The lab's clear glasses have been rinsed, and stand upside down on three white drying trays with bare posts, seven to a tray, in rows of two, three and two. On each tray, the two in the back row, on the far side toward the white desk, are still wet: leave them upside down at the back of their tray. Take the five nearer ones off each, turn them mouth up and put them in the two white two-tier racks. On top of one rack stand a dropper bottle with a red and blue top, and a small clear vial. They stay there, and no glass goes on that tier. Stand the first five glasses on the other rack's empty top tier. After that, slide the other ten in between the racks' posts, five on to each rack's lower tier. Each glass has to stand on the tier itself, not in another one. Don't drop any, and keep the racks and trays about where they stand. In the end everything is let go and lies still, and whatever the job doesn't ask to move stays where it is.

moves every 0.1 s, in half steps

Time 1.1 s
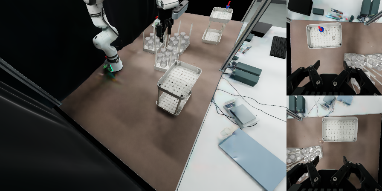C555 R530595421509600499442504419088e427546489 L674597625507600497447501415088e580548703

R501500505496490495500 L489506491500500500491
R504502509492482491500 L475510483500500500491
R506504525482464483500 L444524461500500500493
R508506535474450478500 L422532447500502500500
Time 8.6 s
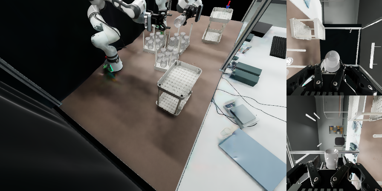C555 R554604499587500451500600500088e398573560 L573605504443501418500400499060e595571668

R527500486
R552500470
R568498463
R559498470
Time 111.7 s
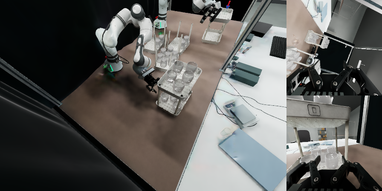C555 R525686395560506420420506440081e483604535 L627611525457495410540409486088e621578690

R454440531492522449500 L441472530528482560500
R462438510494526439500 L441472530528484560500
R466438494493528433500 L440472535528486560500
R466442494494528434500 L438472538528486560500
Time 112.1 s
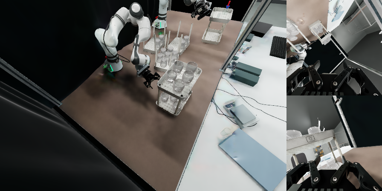C555 R517673397541480411421541454081e479603541 L614606531470498405577440477088e615568699

R467442497493526433500 L437474544530490559500
R465442500493524433500 L435474548530492559500
R462442498492524435500 L436476555529496561500e461460551
R461444496493524433500e500490493 L435478559529498561500e480476558
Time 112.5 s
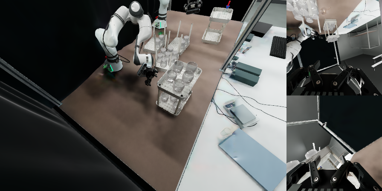C555 R509660397511462408444574463081e479599539 L600602541474507404595486473088e609561708

R463444497491524432500e501490491 L434486570527504562500
R462444498488522433500 L434486577526508563500
R458446501488522433500 L443496590518516564500
R457448498490522434500 L450502598515520562500
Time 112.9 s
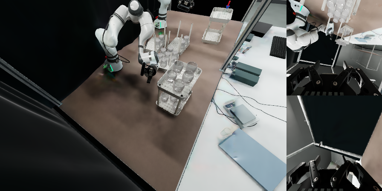C555 R501648396476458412481591462081e479596536 L587602558463510408588536469088e618568723

R457448498490522434500 L457516605512524563500
R456450500488524433500 L466524610512526563500e545588610
R458458508490526434500 L483536617512528563500e497546624
R461464512491528437500 L492546625513530561500
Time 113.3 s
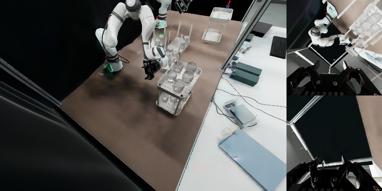C555 R493638396444471422519587454081e478587531 L581609580445497416555574462088e626584742

R472478528495532437500e489468482 L511550620521536552500
R482488538497536438500e489470482 L518552608527542546500
R508502565499538439500 L527548585533552531500
R520510581499538439500 L529538570531558523500
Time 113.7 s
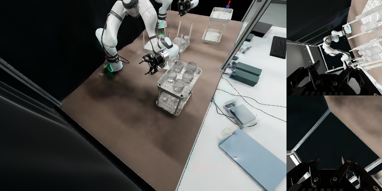C555 R491636406420501440544570443081e475581527 L584620602424492436518593468088e619580753

R542518599496538440500 L529526542525564508500
R552516609492540442500 L527516525517566503500
R562518612487542444500 L518506508510550499500
R566516610484544444500 L516502505504532498500e530512437
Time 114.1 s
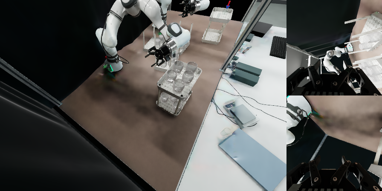C555 R502639427414534462550542424081e475579525 L588623607405496469504597475088e626580737

R566510606485544447500 L509498505501512498500
R566508606485544447500 L507500508
R563504602485546447500
R562504601486546448500e482484515
